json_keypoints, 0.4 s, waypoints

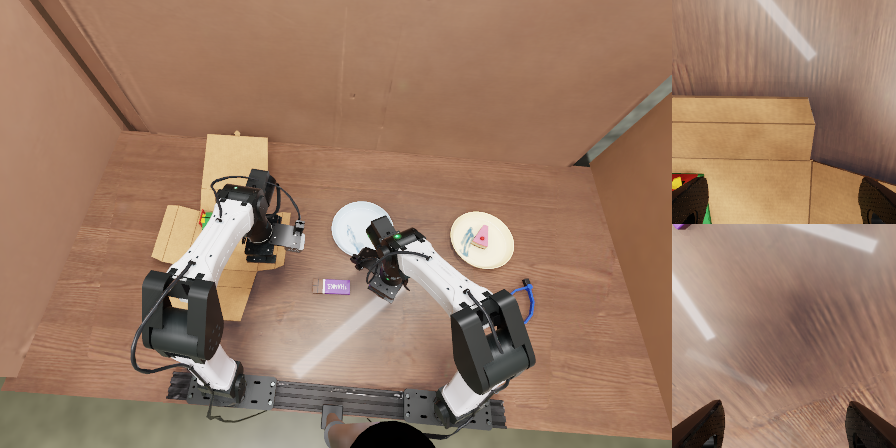R 271 -103 69, -3 -4 -100, 87 -50 -1, 57. L 329 201 129, 2 -11 -99, -100 -1 -2, 70. Camera 17 28 932, 44 2 -90, 8 -100 2
{"right": {"points": [274.9, -99.0, 189.0, 237.4, -84.0, 69.5, 304.3, -122.8, 68.7]}, "left": {"points": [326.4, 214.1, 247.9, 283.8, 200.1, 127.8, 374.0, 201.2, 129.6]}}

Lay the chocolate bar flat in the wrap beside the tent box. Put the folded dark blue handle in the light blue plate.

{"right": {"points": [273.8, -185.9, 203.5, 251.2, -155.7, 83.4, 296.0, -217.0, 83.6]}, "left": {"points": [291.1, 100.7, 225.5, 246.3, 93.0, 105.6, 336.2, 97.5, 105.5]}}
